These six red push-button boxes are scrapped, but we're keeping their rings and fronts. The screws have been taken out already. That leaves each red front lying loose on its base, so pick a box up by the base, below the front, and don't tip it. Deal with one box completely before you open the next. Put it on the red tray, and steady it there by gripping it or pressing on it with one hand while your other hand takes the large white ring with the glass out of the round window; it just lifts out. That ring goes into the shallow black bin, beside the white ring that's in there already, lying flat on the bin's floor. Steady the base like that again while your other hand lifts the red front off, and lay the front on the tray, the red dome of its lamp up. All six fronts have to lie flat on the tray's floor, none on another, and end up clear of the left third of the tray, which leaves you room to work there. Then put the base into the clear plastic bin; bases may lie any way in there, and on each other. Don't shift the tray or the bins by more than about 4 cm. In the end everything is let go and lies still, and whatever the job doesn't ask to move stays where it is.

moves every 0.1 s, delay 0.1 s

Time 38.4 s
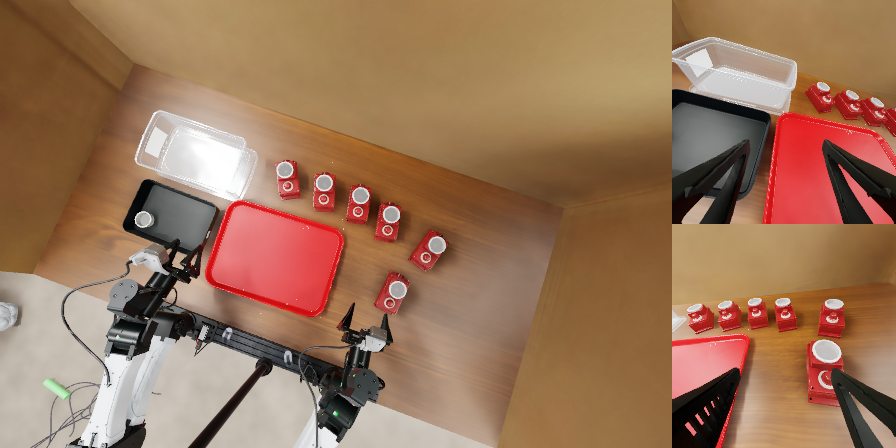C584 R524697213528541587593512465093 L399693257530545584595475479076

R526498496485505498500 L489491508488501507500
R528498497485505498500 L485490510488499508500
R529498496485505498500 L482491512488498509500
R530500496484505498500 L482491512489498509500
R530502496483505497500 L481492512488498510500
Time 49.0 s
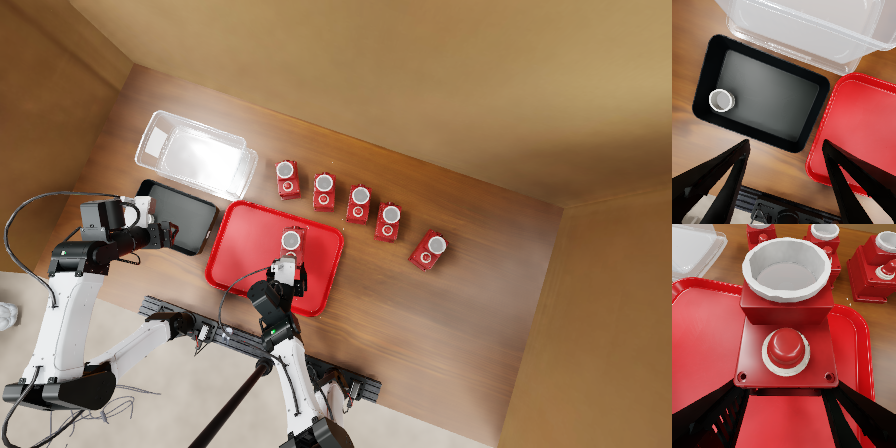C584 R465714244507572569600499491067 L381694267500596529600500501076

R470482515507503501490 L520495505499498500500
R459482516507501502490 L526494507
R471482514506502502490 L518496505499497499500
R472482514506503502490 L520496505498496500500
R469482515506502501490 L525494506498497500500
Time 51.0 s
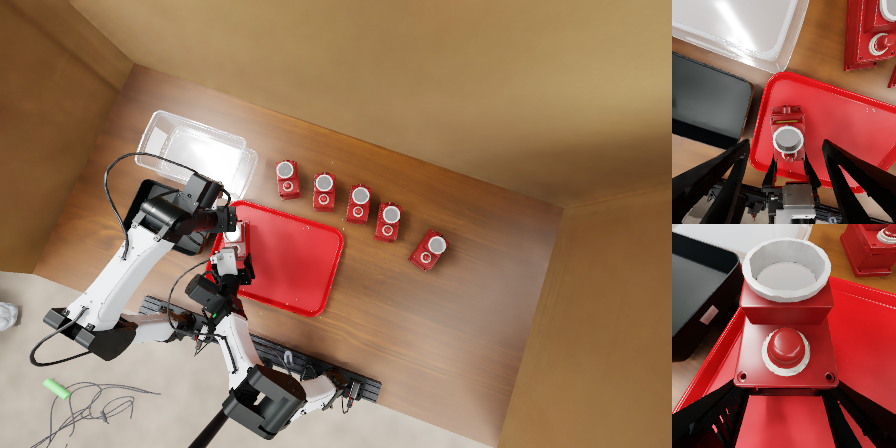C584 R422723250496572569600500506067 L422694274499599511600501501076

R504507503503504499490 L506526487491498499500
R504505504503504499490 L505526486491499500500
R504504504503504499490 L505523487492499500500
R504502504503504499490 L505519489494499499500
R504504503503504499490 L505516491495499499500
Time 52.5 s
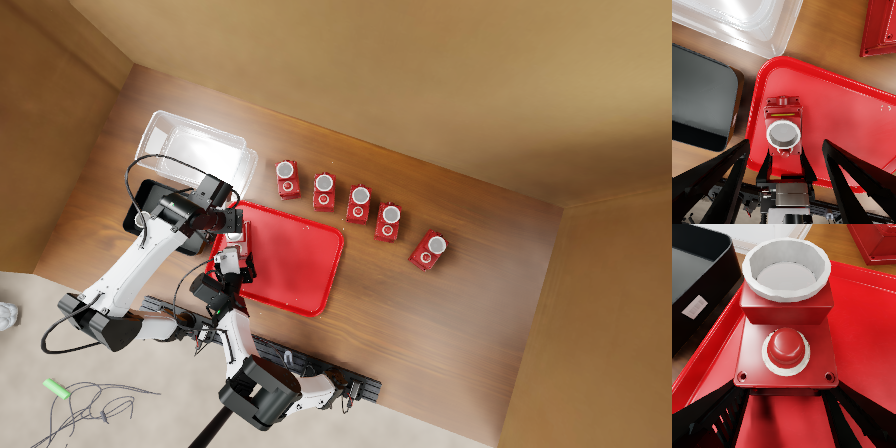C584 R421729251496572569600501505067 L423703272499600502600501502076

R506503501502504498490 L503508492496500500500
R506503501502503498490 L503508492497500500500
R505502501 L504508492497499499500
R503502500 L503508492497499499500
R502502500 L503508492497499500500
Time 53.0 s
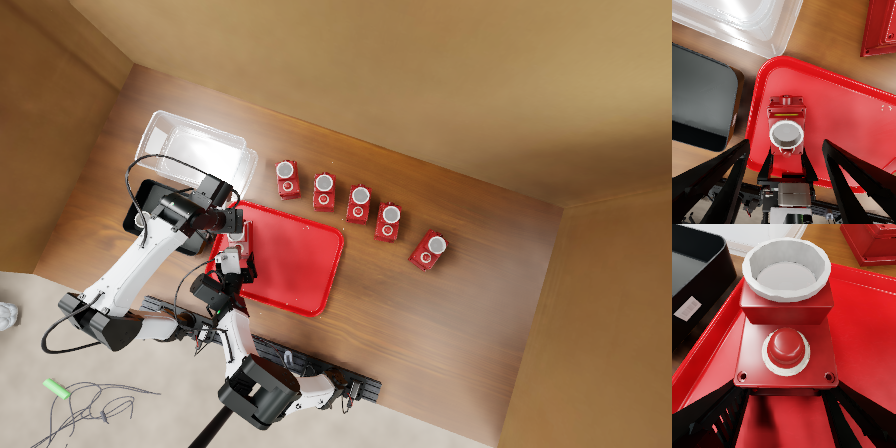C584 R422730251498571571600500502067 L423703272499600502600501502076

R502501500 L503508492497500500500
R502501500 L503508492497500499500
R502501500 L503508492497499499500
L503508492497499500500
L503507492497499500500
L503508492497500499500
L503508492497500499500
L503508492497500500500
L503507492497499500500
L503507492497499500500
L503507492497499499500
L503508492497500500500
L503507492497500500500
L503507492497499500500
L504514487496499500500
L504520482496499500500
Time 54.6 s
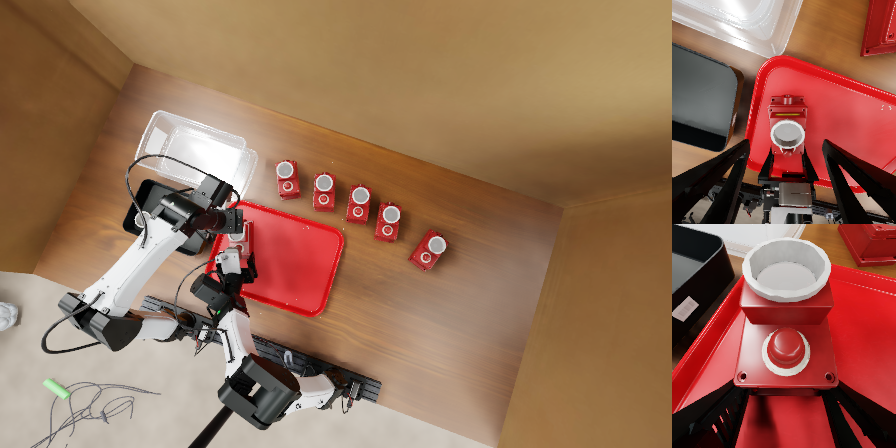C584 R423730251499570571600499502067 L423703272499600502600501503076

L504519482496499500500
L503517484497499500500
L503515488
L502515487
L501513487
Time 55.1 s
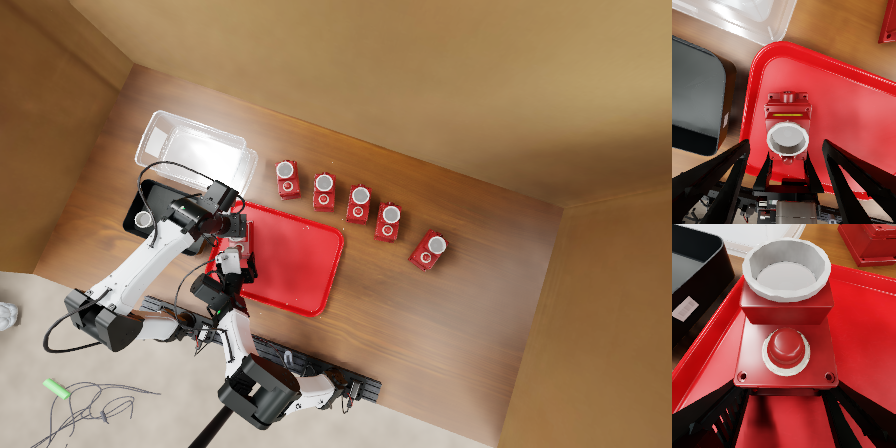C584 R423730251499570571600499502067 L423710269497600499600503503076

L502510488498500499500
L502509488
L503507490
R500502500 L504507492
R500503500 L505506495501500497500
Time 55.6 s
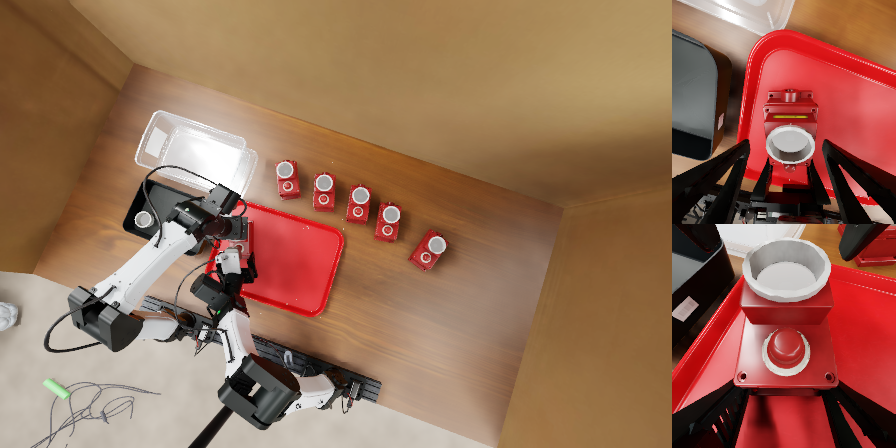C584 R423730251499570571600499502067 L423714268497600499600503503076

R500503500 L505506494
R500503500 L503505491
R500503500 L503502491
R500503500 L504501491
R499503499 L504501491
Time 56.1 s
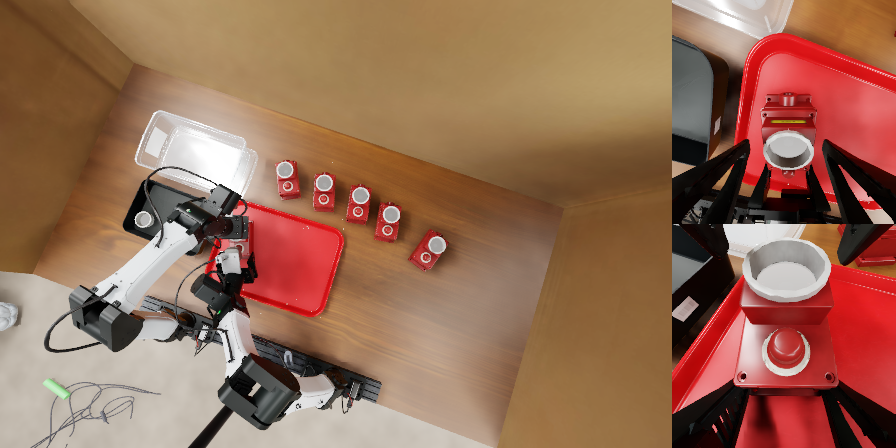C584 R423730251499570571600500502067 L423715268498600500600502503076

R499503499 L504501491
R500503500 L503501491
R500502500 L503501492
R500503500 L503499494
R500503499 L503498495
R500502499 L503498495
R500503499 L503498495
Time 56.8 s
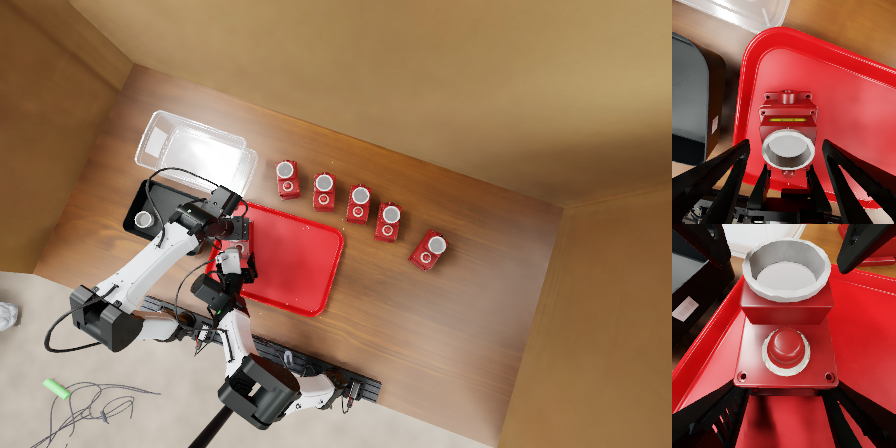C584 R423730251499570571600500502067 L423716267498600499600502502076

R500503500 L502498496
R500503500 L501498498
R500502499
R499503499
R500503500
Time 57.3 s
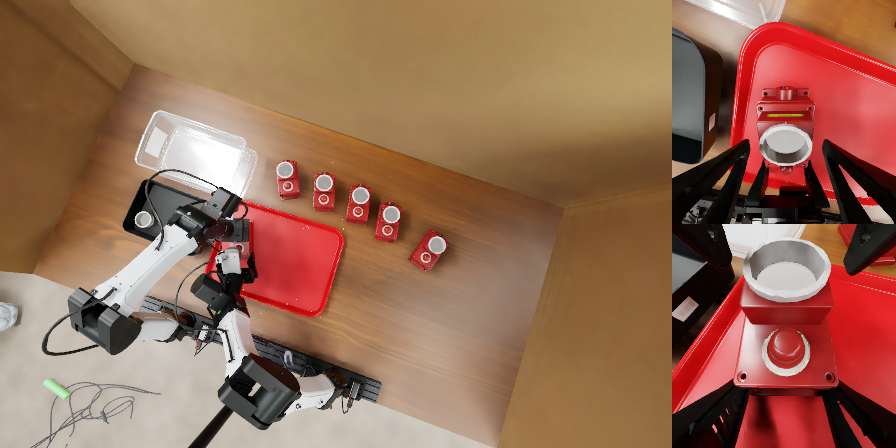C584 R423730251499570571600500502067 L424715266499600499600501502076

R500502500
R500503500
R500502499
R500502499
R500502499
R500503500
R500502500
R500502500
R500503500 L500500500500500500470
R500503500 L500500500500500500470
R500503499 L500500500500500501485
R500503499 L500500500500500500494
R500501499 L502490504501500500494
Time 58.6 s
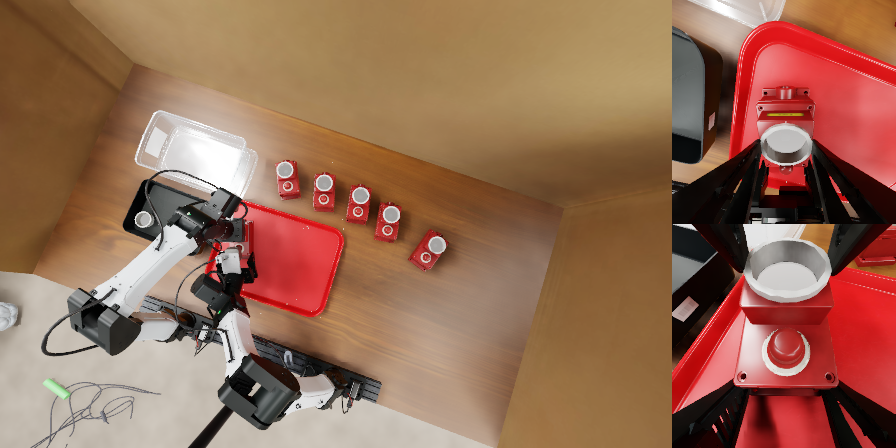C584 R423730251499570571600500502067 L424715266499600499600501503052

R500501500 L503480507502500499494
L501465511502500499504
L499455515503500498500
L499465514504500498500
L488474517504503498500
L475481518502505499500
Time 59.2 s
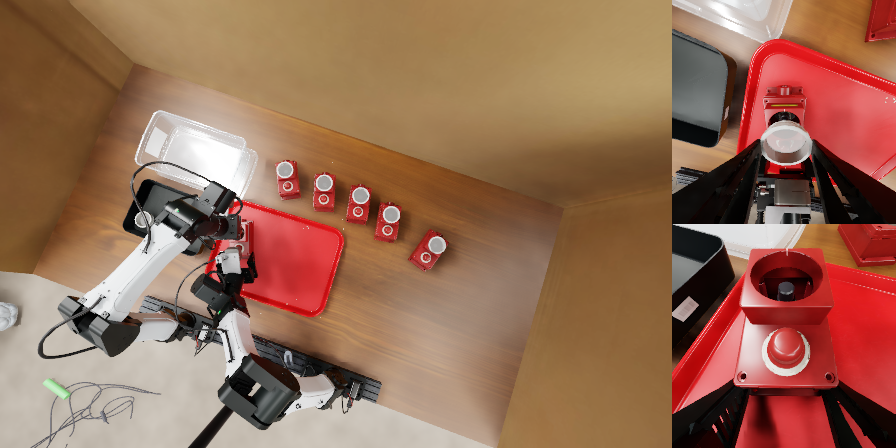C584 R423730251499570572600500502067 L424704268500600500600500503052

L466493520500509500500
L465504519499513501500
L466512515497515501500
L464515514497517501500
L461518516497519501500
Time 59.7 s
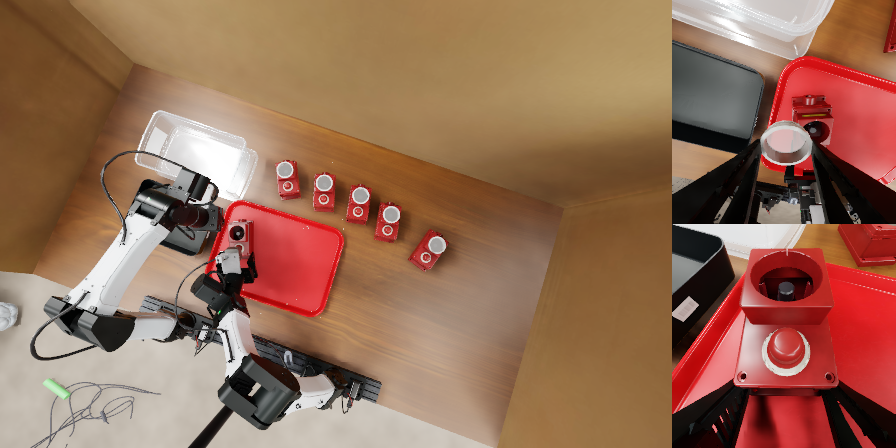C584 R423730251499570572600500502067 L411703274500600500600500496052

L467518513496517501500
L467521513495518501500
L465523514495519501500
L467522513496517501500
L470528512496515501500
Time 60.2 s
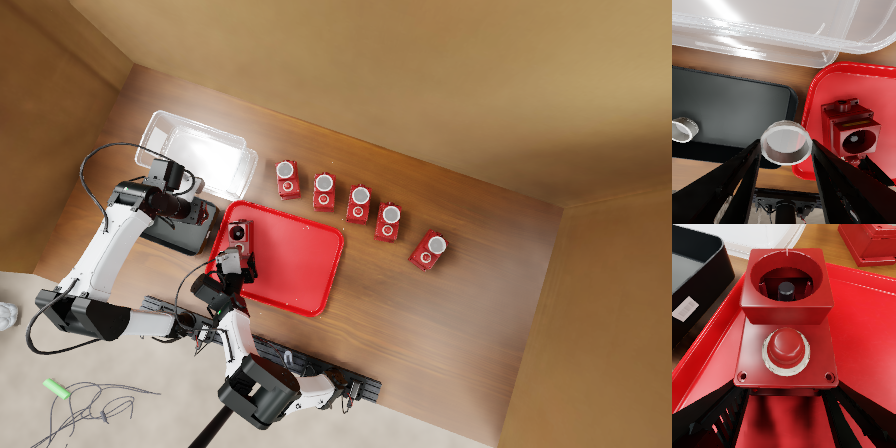C584 R423730251499570572600500502067 L396707280500600499598500480052

L475535510497514500500
L476540506495511501500
L481534500494509501500
L489531499495507501500
L494529499496505500500
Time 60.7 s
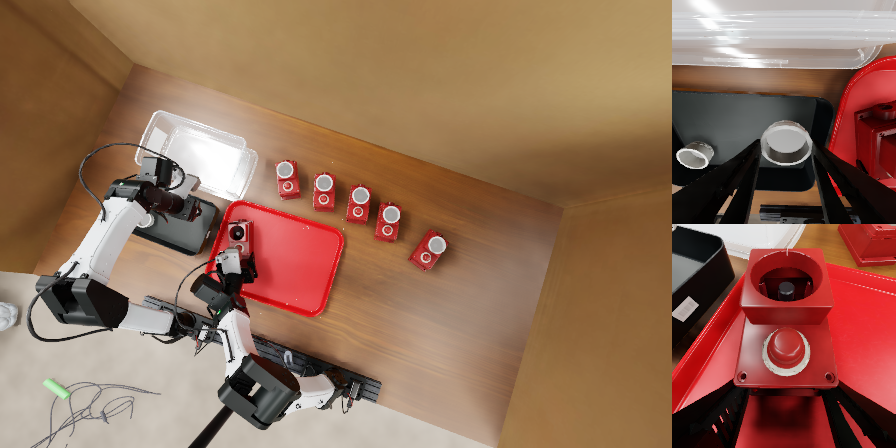C584 R423730251499570571600500502067 L388716284500600501595500469052

L495530497495503500500
L495528495495502501500
L496525496495502501500
L496523496496502500500
L496522497496501500500
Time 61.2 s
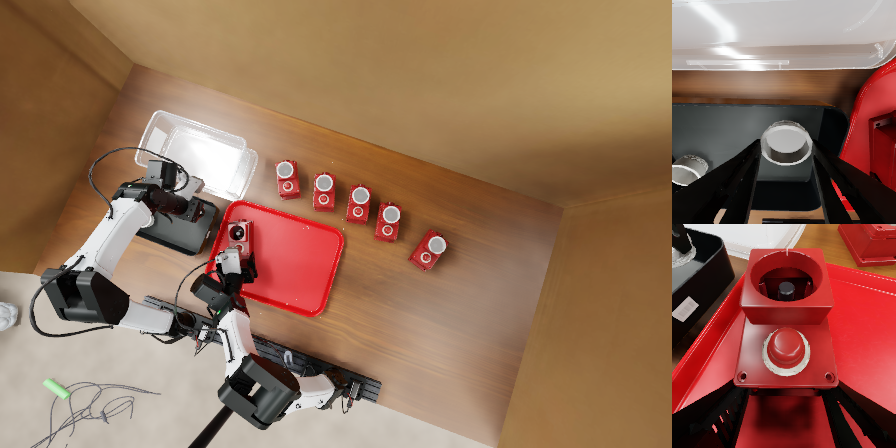C584 R423730251499570571600500502067 L388722285500600502595501467052

L497523494495502501500
L498523493495502501500
L498524492494502501500
L497522490493502501500
L496521488492502502500
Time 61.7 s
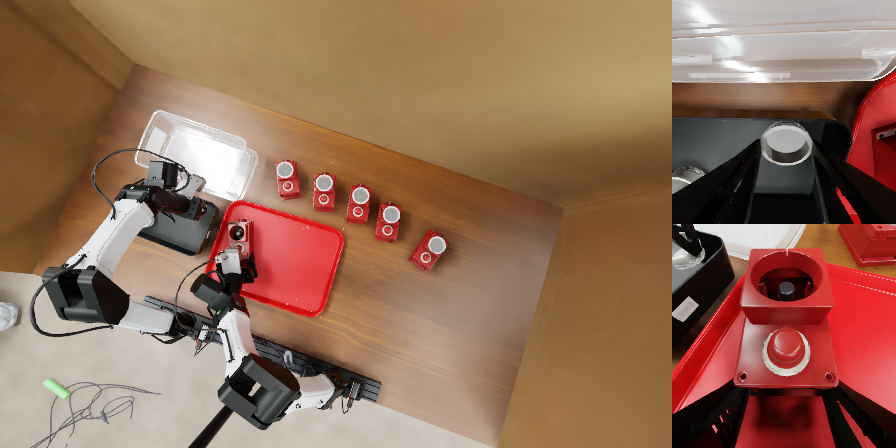C584 R423730251499570571600500502067 L388724287501600506594501467052

L496521488492502502500
L496521488492502502500
L496521487492502502500
L496520487491502502500
L496520487491502502500
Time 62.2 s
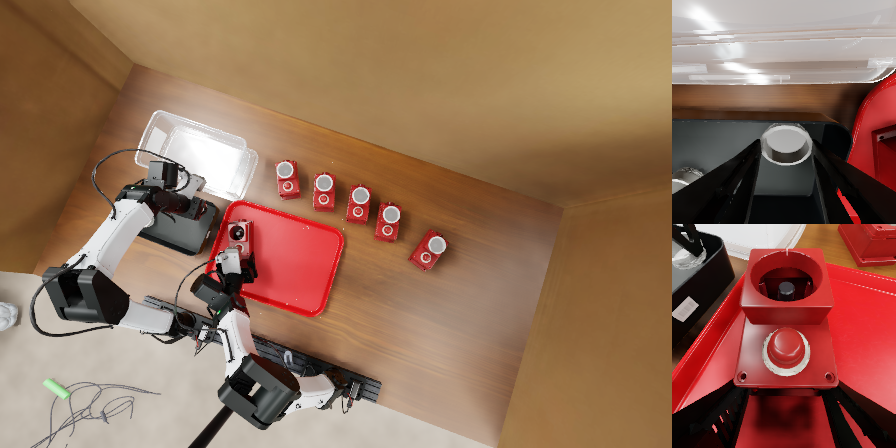C584 R423730251499570571600500502067 L388724287502600507594501467052

L496520488492502502500
L496520488492502502500
L496520488492502502500
L496520487491502502500
L496520487491502502500
L496520488492502502500
L496520488492502502500
L496520488491502502500
L496520487491502502500
L496520488492502502500
L496520488492502502500
L495520488492502502500
L495520487491502502500
L496520487491502502500
L496520488492502502500
L496520488492502502500
L496520488492502502500
L496520487491502502500
L496520487491502502514
L496520488492502502510
L496520488492502502505
L495520488492502502500
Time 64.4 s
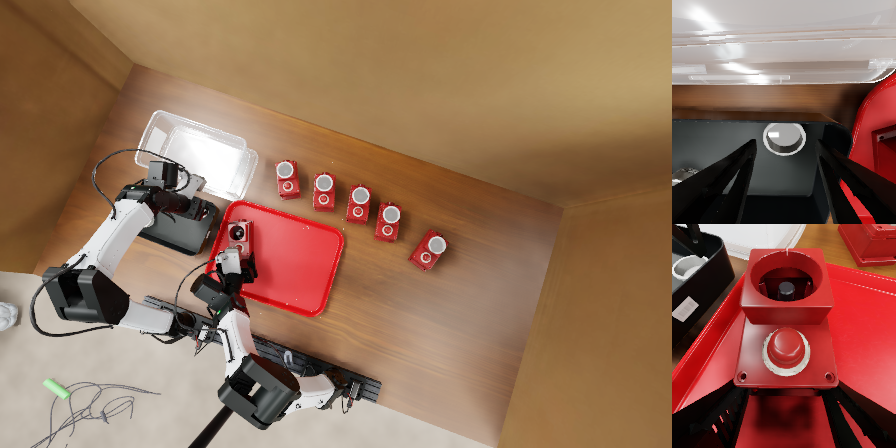C584 R423730251499570571600500502067 L388724287502600507594501467063

L496512489492502502500
L496503491492502502500
L496485492493502502500
L496468496495502502500
L503453501499503502500
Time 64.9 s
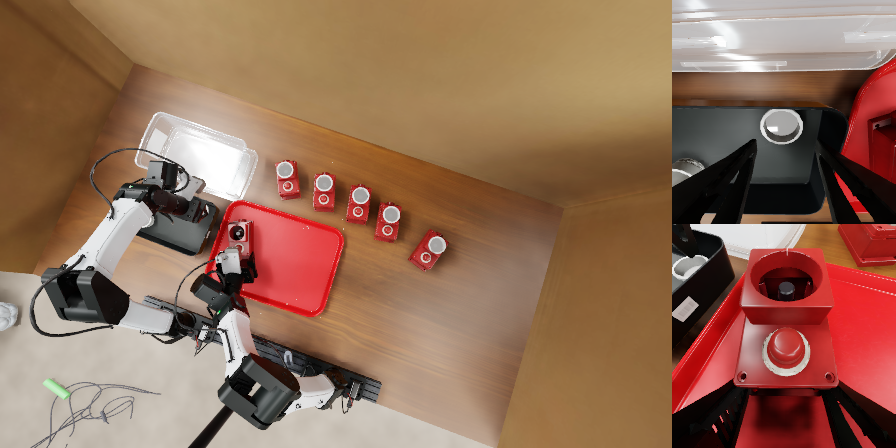C584 R423730251499570571600500502067 L388721283501600500594499467062

L510441507504504501500
L521447505506499501500
L529458501506494501500
L525475498503491501500
L525488492500488502520
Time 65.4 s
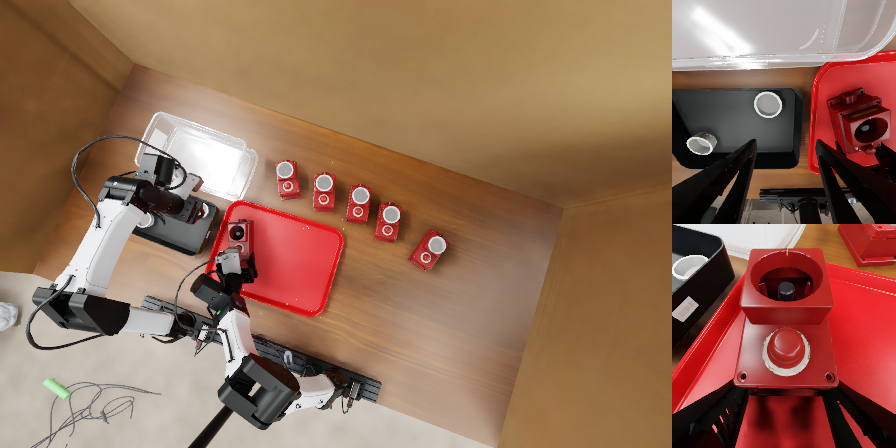C584 R423730251499570571600500502067 L396704281501600499594499466062

L528495488499485502520
L525496488499486502510
L528493490500485502500
L530490491501483501500
L527489495503485501500
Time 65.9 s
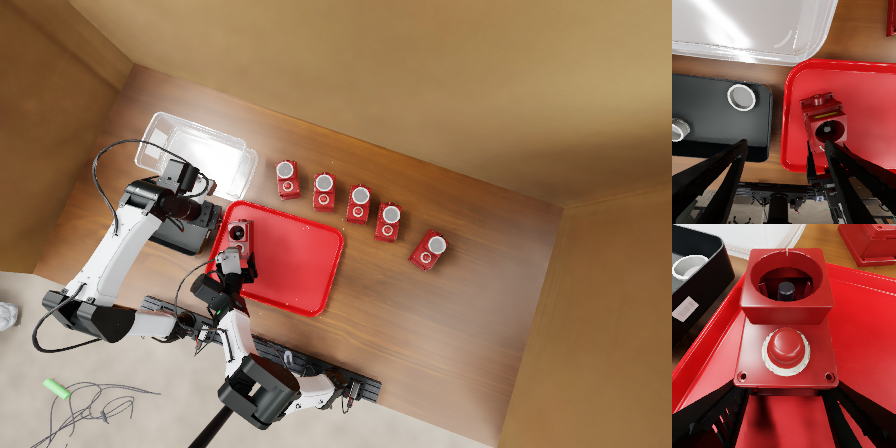C584 R423730251499570571600500502067 L409702276501600498598499479081

L527496493502484501500
L527502489501483502500
L523505489500485502500
L518517487500488502500
L512525488500490502500
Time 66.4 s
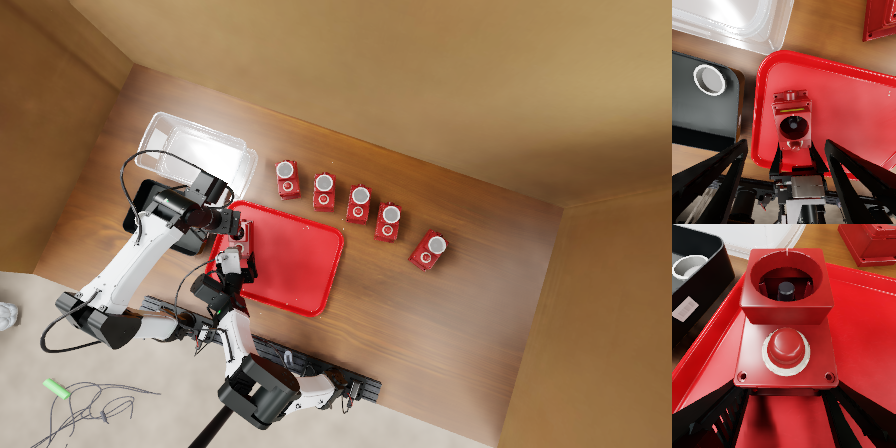C584 R423730251499570571600500502067 L422703271500600498600499494081

L509527487499493502500
L504523490499495502500
L499519494500496502500
L496517496500497502500
L496513497
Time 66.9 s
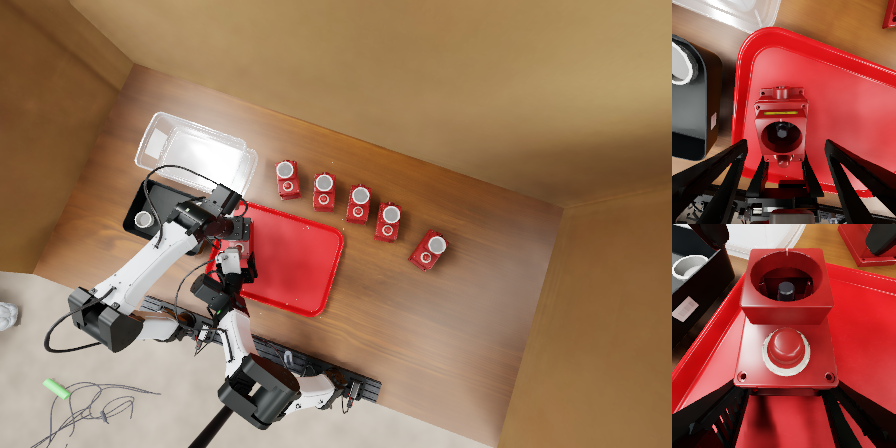C584 R423730251499570571600500502067 L425713267500600497600500501081

L496510498
L497509499
L497508499
L498508500
L498508501501499501500
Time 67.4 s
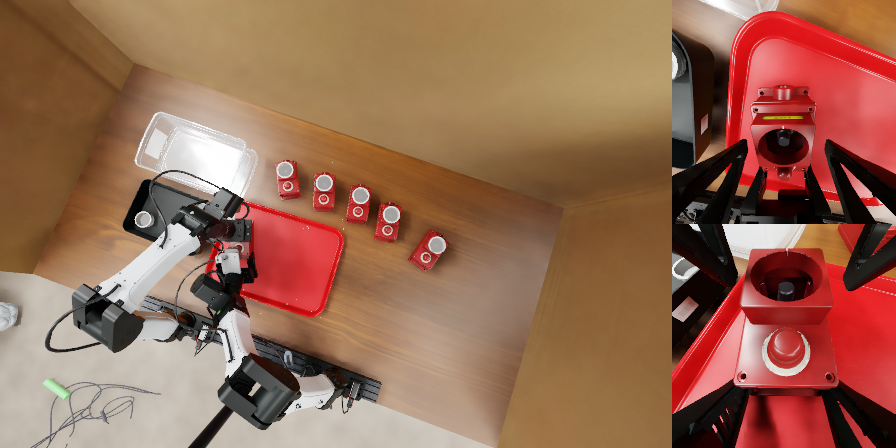C584 R423730251499570571600500502067 L424718266500600497600500502081

L498507502
L498505501
L498503501
L498503501
L498503501
L498503500
L498503501
L497503501
L498502501
L498502501
L498502501
L498502501
L498502501
L498502501
L498502501
L498502501
L498502501
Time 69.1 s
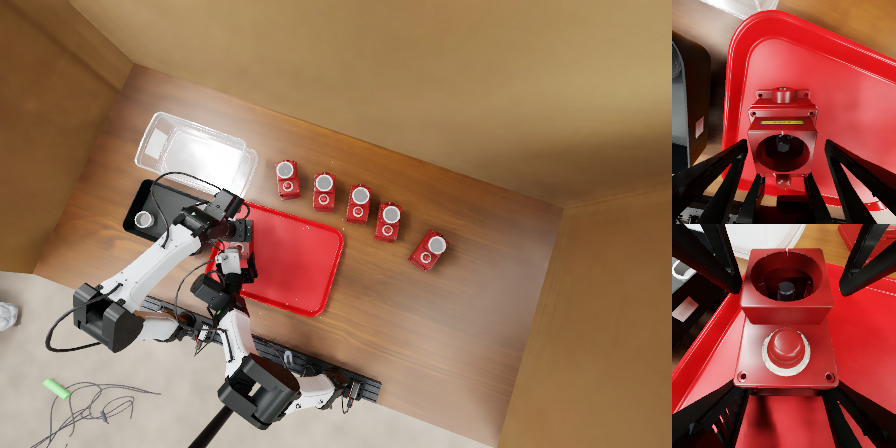C584 R423730251499570571600500502067 L425719266500600498600500503081

L498502500
L499502500
L499502500
L499502500
L500502500
L500502500
L500502500
L500502500
L500502500
L500502500500500500466
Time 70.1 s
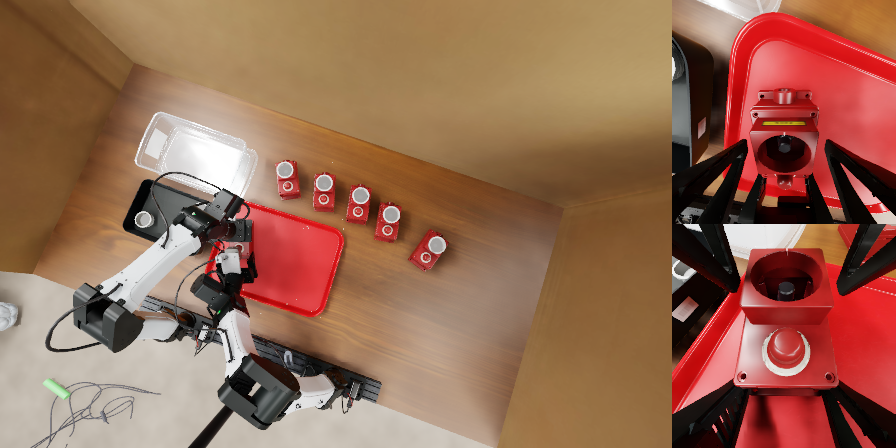C584 R423730251499570571600500502067 L424719266500600499600500503081

L500502500500500500466
L500502500500500500483
L500502499500500500492
L502493503501500499492
L504485507503500498492
L504477508503500498490
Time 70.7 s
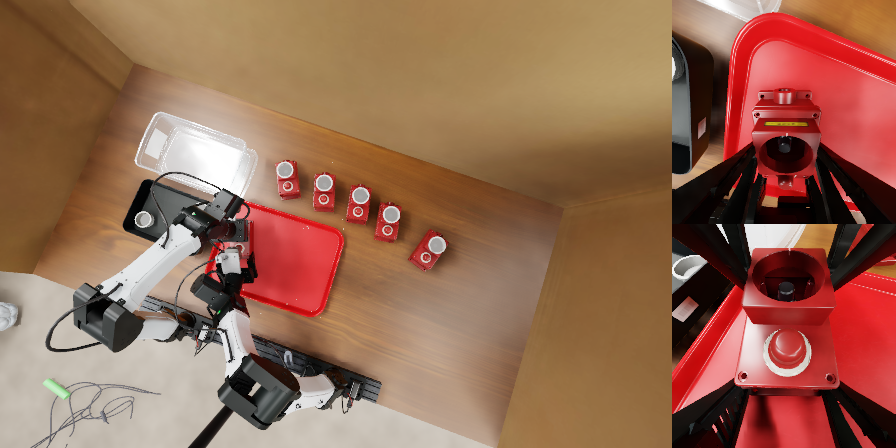C584 R423730251499570571600500502067 L424719266500600499600500503056

L505469508503500498490
L502472512502500499490
L499477516501500499490
L499481522
L498487525
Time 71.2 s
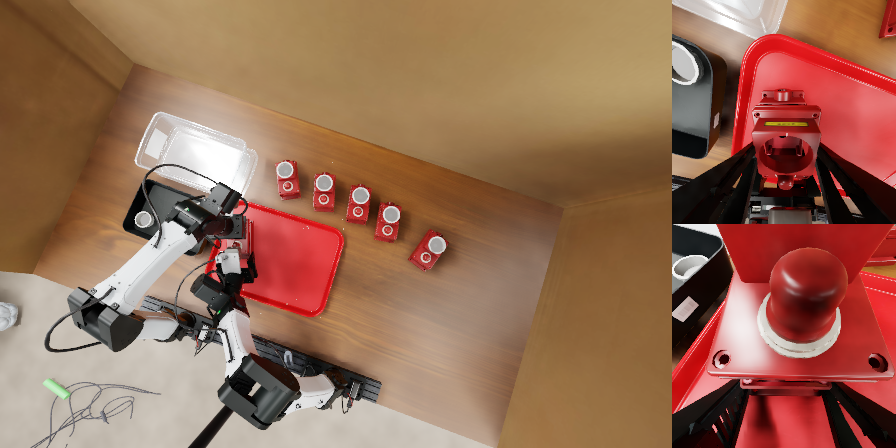C584 R423730251499570571600500502067 L425711269499600499600501503056

L498490523
L498491520
R500500499500500500528 L499493514
R500500499500500500528 L499495509
R499499500501500501523 L499496506
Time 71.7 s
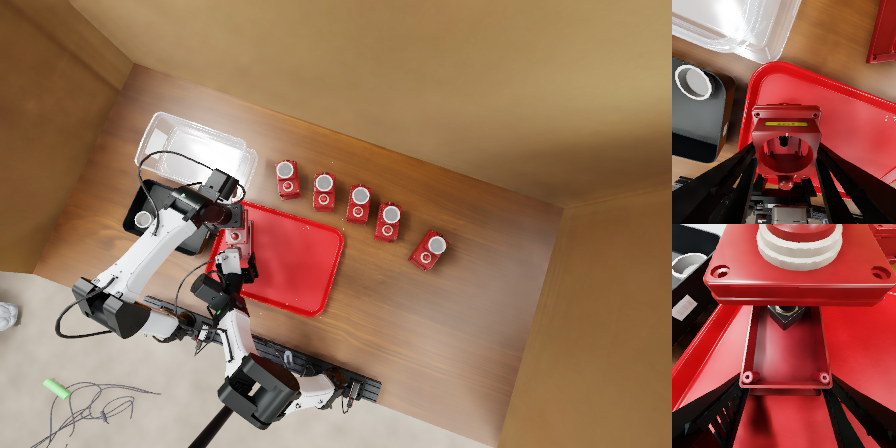C584 R423730251500570571600499502081 L425709275499600499600501504056

R498498500 L499495505
R498498500 L499496505
R498499499 L499495505
R497499499 L499495505
R498499499 L499495505
R499493496500499501500 L499496505
R499487493 L499496505
R497472491 L499497504
R495457490501500503500 L499497503
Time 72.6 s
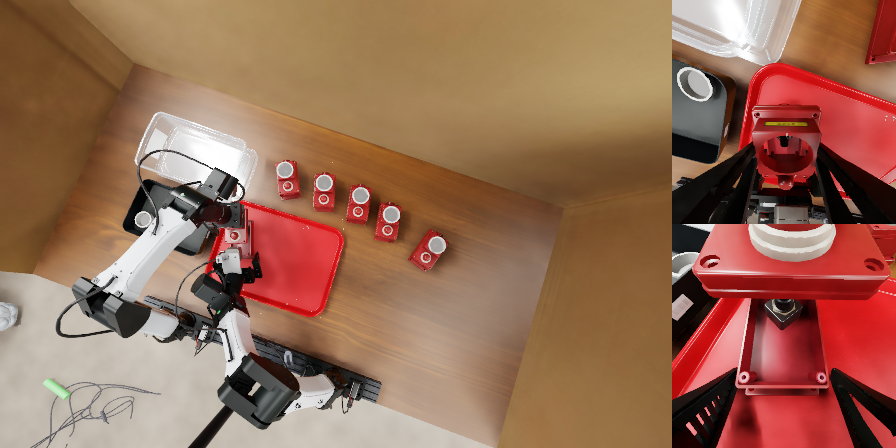C584 R424730250501571571600497501093 L424709276499600499600501503056

R489444491504500506500 L499497504
R484443498508500510500 L500497503
R494438501509502510500 L500498502
R510440499507503507500 L500498501
R513446500507503507500
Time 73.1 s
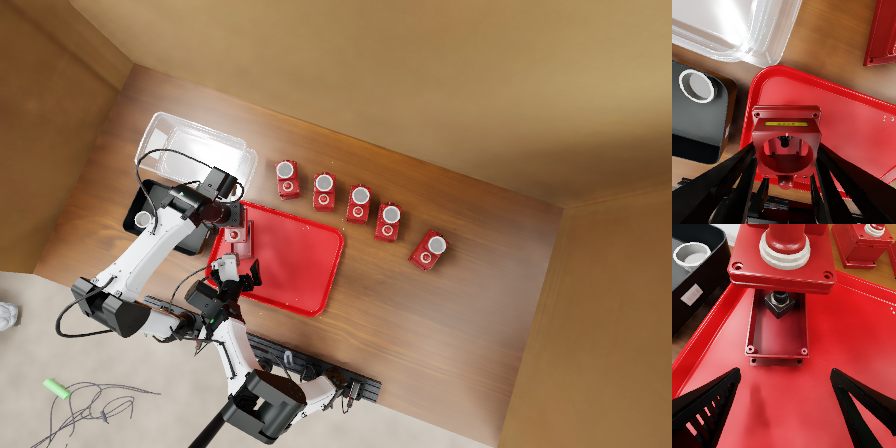C584 R426723244504574567600491504093 L424708276500600499600500503056

R521453504508504508500
R535465505506506507500
R539473506504506506500
R539474508505506506500
R538475509506505505500
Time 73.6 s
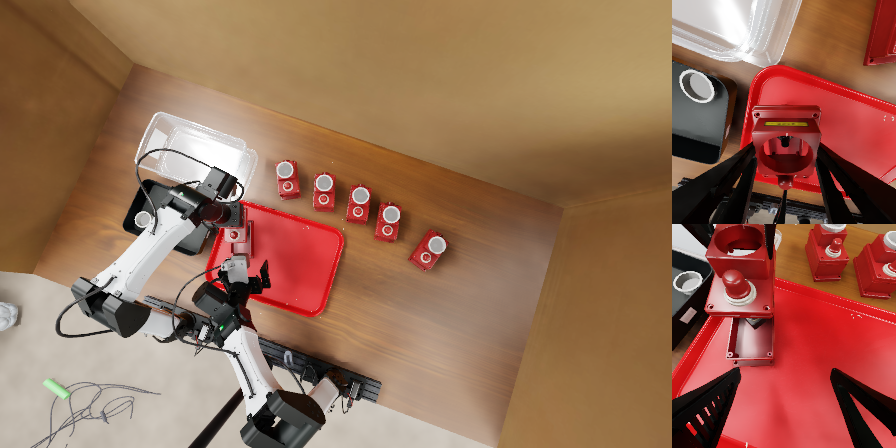C584 R436714245505573568600495499093 L424708276500600499600500503056

R542477510507506504500
R529479508507504504500
R529479507507504504500
R533479507507504504500
R543478509507506503500
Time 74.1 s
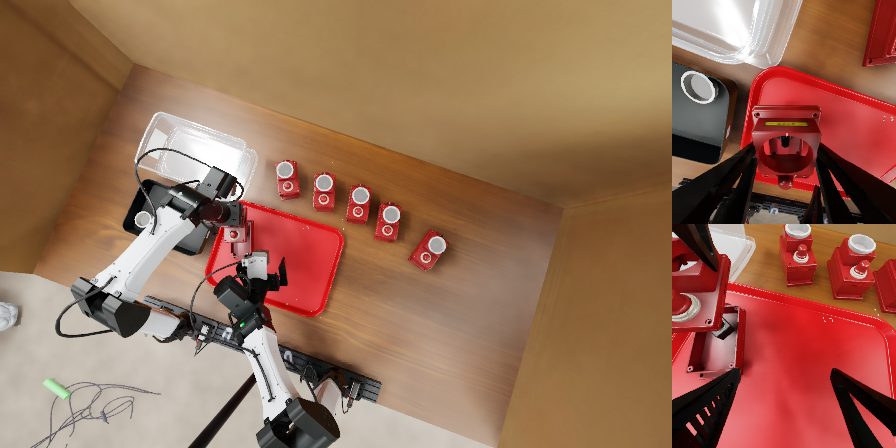C584 R450712248508572568600495493093 L424708276500600499600500503056

R530478508507504503500
R529479507507504503500 L500497500
R533480507507504503500 L500493500
R543480509508506503500 L501491501
R530480507508504503500 L501493501
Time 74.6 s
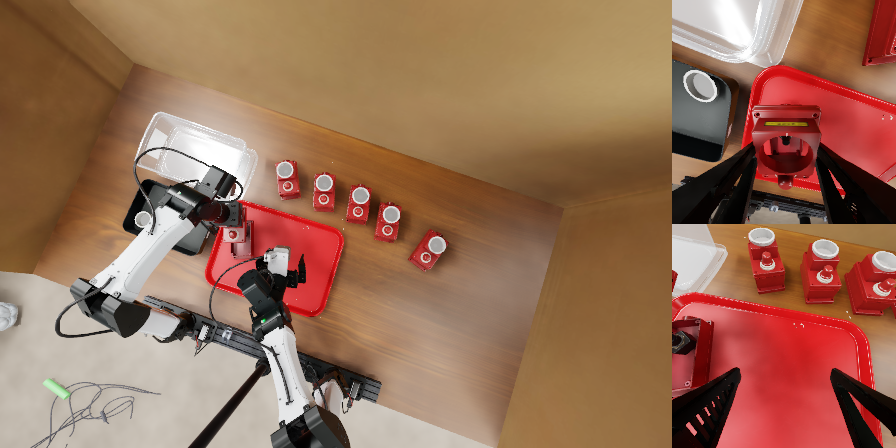C584 R465711252513571569599496485093 L424706276500600499600500503056

R529481506507503502500 L508492496502501499490
R532481506507503502500 L514489490
R540480508507505502500 L518485486503500498490
R542479508508505502500 L525490479503501498490
R541479509508505502500 L528495473502502498490
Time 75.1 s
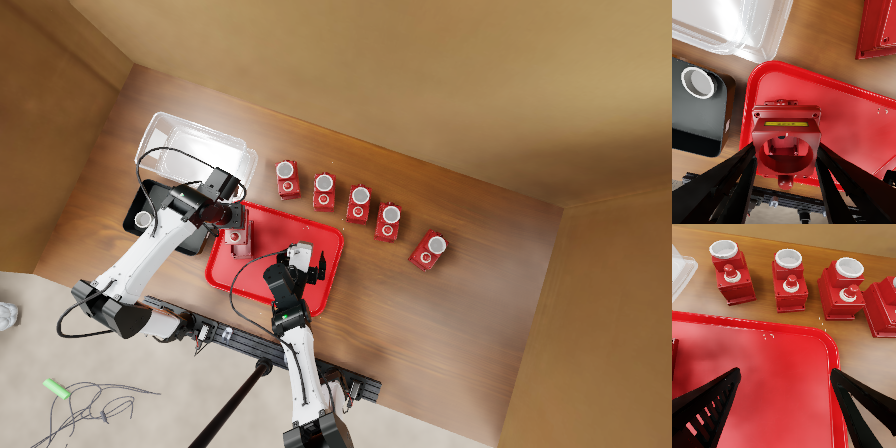C584 R480710255518570569598496478093 L427705274499600498600501500056

R539480507508504501500 L527500468501502499490
R538485507507504501500 L528503467501502499490
R539489507505504500500 L528504467501502499490
R539491507504504500500 L528502469501502499490
R538487510506504500500 L527503469501502499490
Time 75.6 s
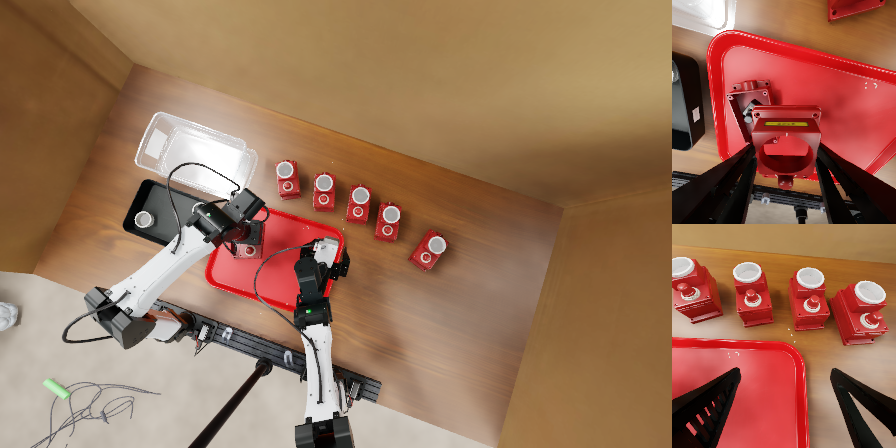C584 R497709258524569569595496471093 L439707263499600498600501492056

R537482514508504500500 L526507470500502500490
R537476517509504500500 L525511469499502501490
R527475516509503500500 L518511476
R529472516510503500500 L521510477499500501490
R533472515510503500500 L525510476499501501490
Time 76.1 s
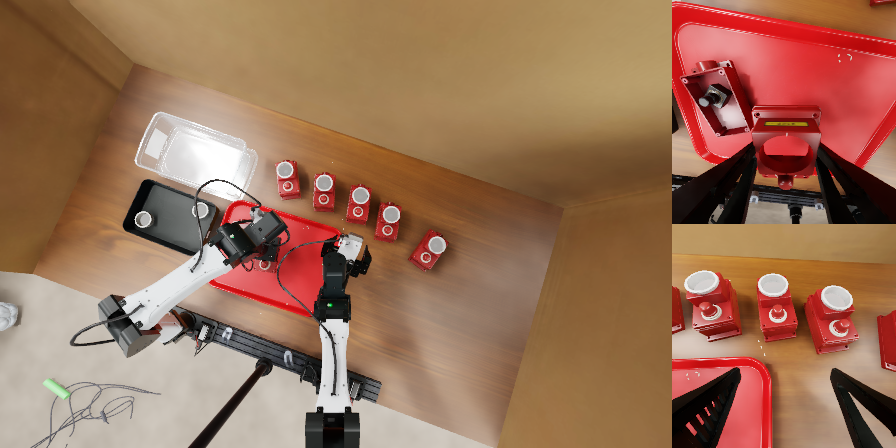C584 R512710261529568567593496464093 L451708254500600499599500486056

R542473514510505500500 L533508474500502499490
R530474513509503499500 L527504482
R529474509509503499500 L527503483502501498490
R533473505510503499500 L528505479501502499490
R543472503510505499500 L532508475500502499490
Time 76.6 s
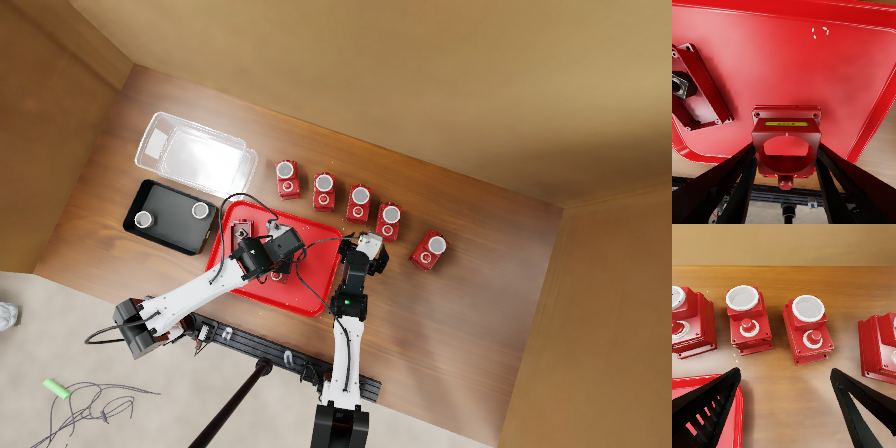C584 R526709262533567567591497459093 L460710245499600499598501480056

R531474504509503498500 L524507480
R527474499509503498500 L524507480501501499490
R529473493510503498500 L527506478501502499490
R537473485510505498500 L532508474500503499490
R527475487509503498500 L524507479
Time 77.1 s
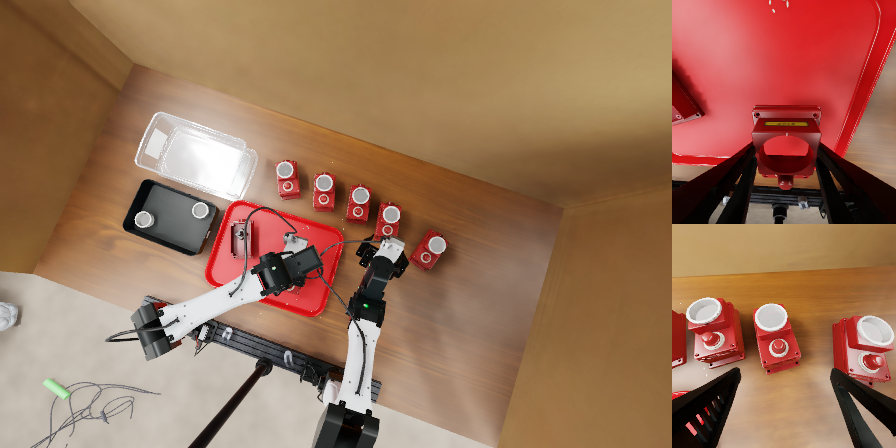C584 R540707259538565566588498452093 L471712237500600499597500474056

R524476486508502497500 L521511480500501500490
R528476486508503497500 L523514479500501499490
R536477482508505497500 L527517476500501499490
R539477484509505497500 L517521478500501501490
R537477488509504496500 L507520485499499502490
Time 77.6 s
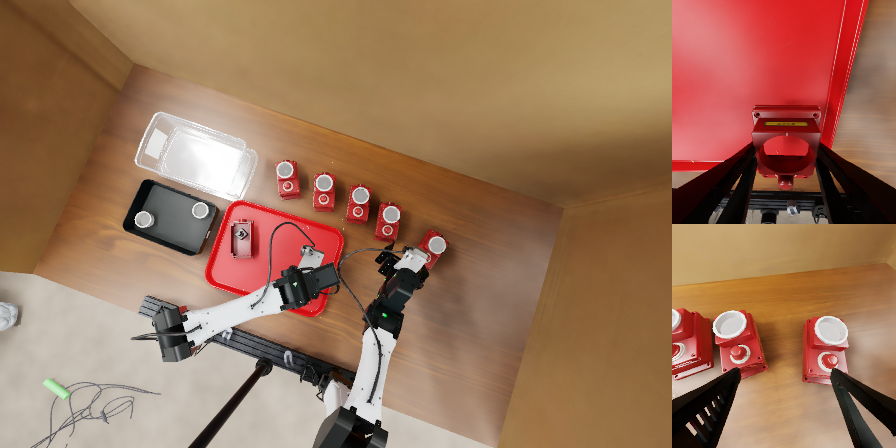C584 R555706253543564564584499445093 L480717229499600499595500469056

R533479491508503496500 L499519492499498502490
R527482494506502497500 L496518493499498503490
R520488496505501498500 L495518492499498503490
R515488498506501497500 L495517493499498503490
R512487500506501497500 L495515493
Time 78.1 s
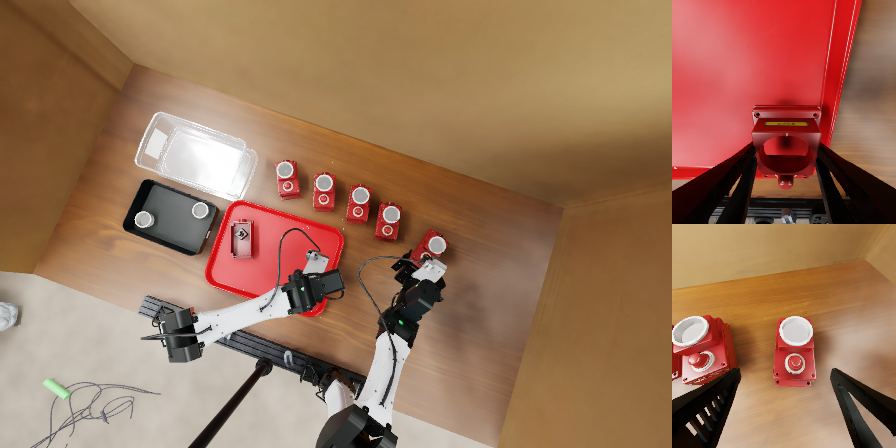C584 R566707247546563563581500441093 L482721227500600500595500469056

R509488499505501497500 L495514493
R507491498505501498500 L495514493500498502490
R507491498505501497500 L495514493
R505492497504501498500 L494512493
R503493497504501498500 L495513493
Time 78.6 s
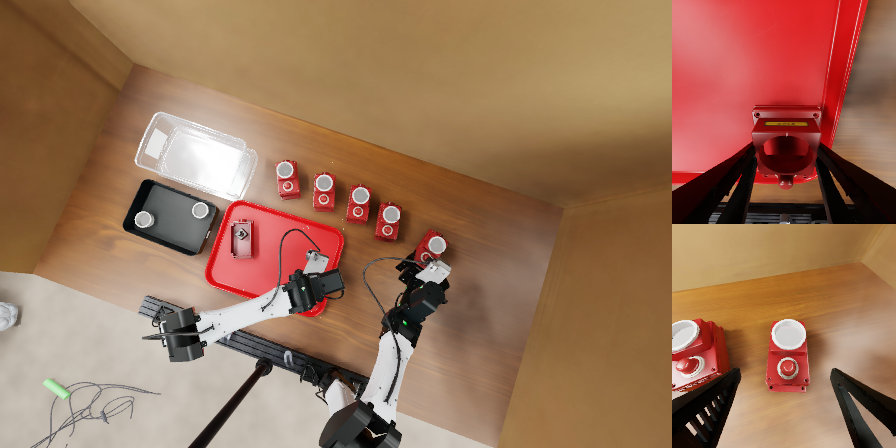C584 R569708247547562563580500440093 L483723227500600500595500470056

R502491498505501497500 L495516493
R501491498505501497500 L493516493499499502490
R501492497504501497500 L492515492
R501492497504501498500 L493512492
R501491497504501498500 L495509493
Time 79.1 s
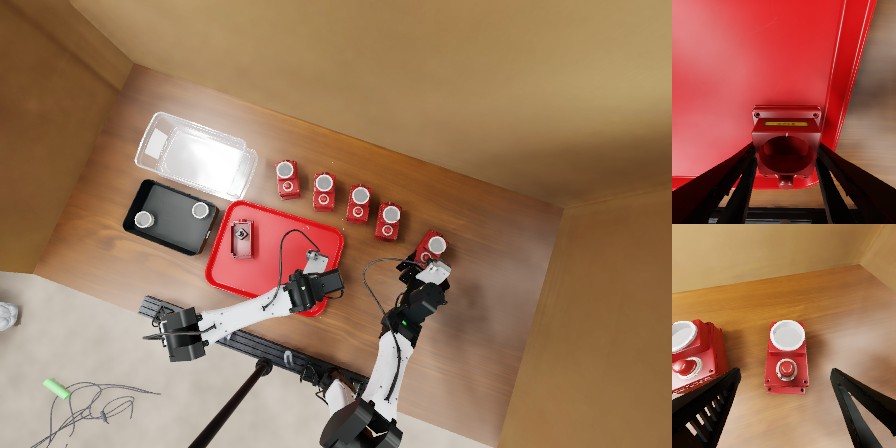C584 R569708247548560564580500440093 L482725227501600500595499470056

R501491497504501498500 L495508493
R501491497504501498500 L495508493
R501490497504501498500 L495508493
R501490497504501498500 L495508493
R501490498504501498500 L495508493
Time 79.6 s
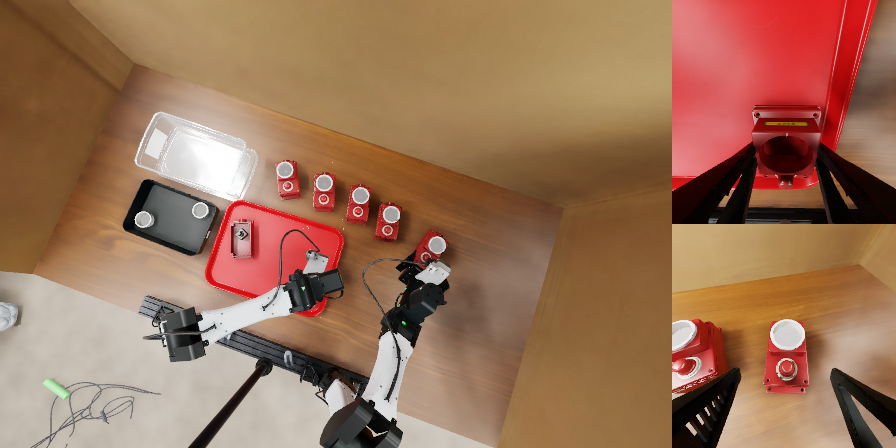C584 R569709247548560564580500440093 L482725227500600500595499470056

R501490498504501498500 L496507494
R501490498504501498500 L498504496
R501490498504501498500 L499502498
R501490497503501498500 L499502499
R501490497503501499500 L499502499
